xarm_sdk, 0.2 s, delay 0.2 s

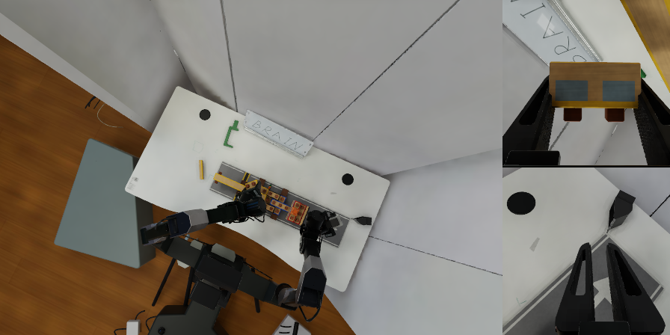R 401 -388 167, 58 -65 -50, -70 -70 10, 18. L 383 9 183, 68 1 -73, -58 61 -54, 63. Camera 330 -4 1430, 10 4 -99, 41 -91 0
right.set_servo_cartesian([400.8, -388.5, 167.4, 168.7, -59.4, -35.2])
right.set_gripper_position(158)
left.set_servo_cartesian([383.2, 8.7, 182.6, -143.6, 24.7, -119.1])
left.set_gripper_position(552)

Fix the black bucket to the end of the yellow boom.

right.set_servo_cartesian([420.1, -448.8, 137.8, 169.5, -67.9, -50.4])
right.set_gripper_position(152)
left.set_servo_cartesian([356.6, -7.8, 178.6, -151.6, 34.2, -135.3])
left.set_gripper_position(191)
